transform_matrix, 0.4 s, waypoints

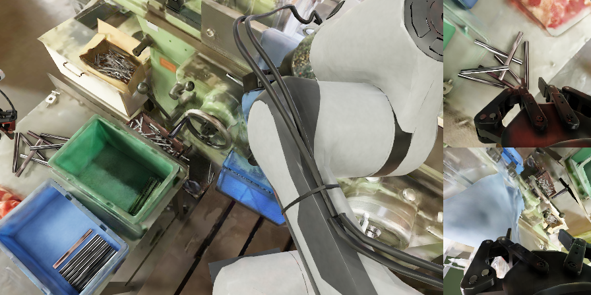R 350 -360 401, 48 2 -88, -1 100 2, 88. L 510 281 76, -12 1 -99, 7 100 0, 30. Camera 45 -143 848, 39 -18 -90, -21 -97 11
right matrix: -0.878 -0.010 0.479 0.350 -0.001 1.000 0.021 -0.360 -0.479 0.018 -0.877 0.401; gripper: 0.088
left matrix: -0.991 0.068 -0.117 0.510 0.067 0.998 0.012 0.281 0.118 0.004 -0.993 0.076; gripper: 0.030

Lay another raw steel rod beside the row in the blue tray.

left matrix: -0.991 0.069 -0.117 0.498 0.069 0.998 0.010 0.280 0.118 0.001 -0.993 0.021
